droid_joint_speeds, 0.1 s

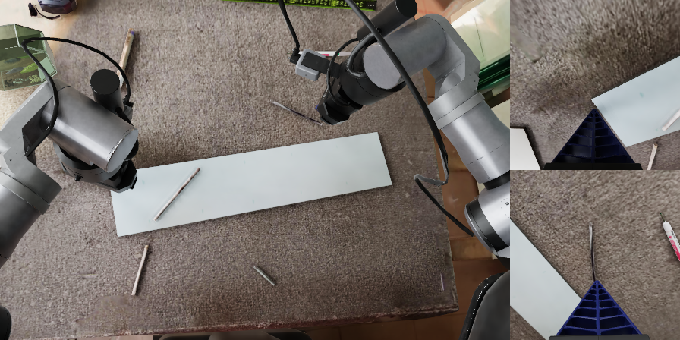R joints -62 -24 39 -58 -54 80 -121, 482 -97 55, 10 21 -97, 91 -42 0, 0. L joints -28 52 -30 -95 53 88 76, 326 306 14, 0 1 -100, -32 -95 -1, 0. Camera 141 185 841, 25 -18 -95, -2 -98 18

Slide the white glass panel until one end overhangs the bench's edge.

[0.33, -0.34, -0.06, -0.48, 0.07, 0.13, 0.39, 1.00, -0.10, -0.11, -0.06, 0.01, -0.05, 0.06, -0.10, 1.00]
